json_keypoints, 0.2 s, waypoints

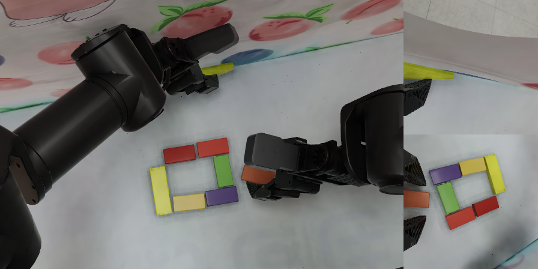R 277 -72 58, 17 42 -89, 93 -37 1, 47. L 484 -32 55, 19 -42 -88, -97 -23 -10, 30. Camera 177 45 1011, 19 -4 -98, -20 -98 0
{"right": {"points": [256.0, -122.4, 164.9, 245.5, -59.9, 57.6, 307.8, -84.5, 58.1]}, "left": {"points": [461.4, 19.4, 161.4, 459.9, -37.4, 52.8, 508.6, -25.7, 57.7]}}

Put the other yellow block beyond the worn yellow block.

{"right": {"points": [235.9, -150.1, 157.8, 229.7, -86.3, 50.8, 291.1, -116.3, 51.2]}, "left": {"points": [439.7, 30.2, 162.5, 459.1, -20.7, 55.1, 477.7, -13.5, 56.9]}}
